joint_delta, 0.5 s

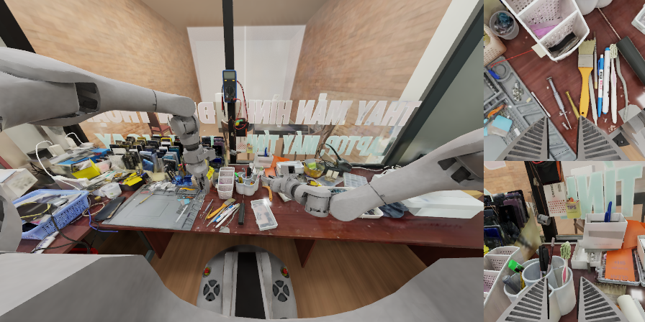R joints 10 -54 -147 -119 91 39 -36, 375 -110 161, 86 34 -37, 29 -94 -18, 39. L joints -25 41 119 -85 -104 72 -2, 282 216 151, 5 -5 -100, -64 -77 0, 37. Base. Camera -235 25 618, 87 0 -50, 1 -100 0

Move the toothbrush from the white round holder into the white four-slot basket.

R488501507516498515512499 L472476545507475473492501 B500500500
